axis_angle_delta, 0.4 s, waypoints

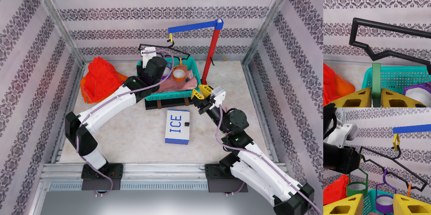R 246 -135 369, 79 57 24, 58 -81 1, 26. L 411 70 353, 94 15 -29, 15 -99 -5, 7. Camera -164 -4 945, 50 2 -87, 0 -100 -2

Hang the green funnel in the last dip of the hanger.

right position: 0.0 0.0 0.0; rotation: -0.56 0.83 -0.02 0.1; gripper: 2.6
left position: 1.1 -0.6 0.4; rotation: -0.63 -0.75 -0.18 3.6; gripper: 0.0
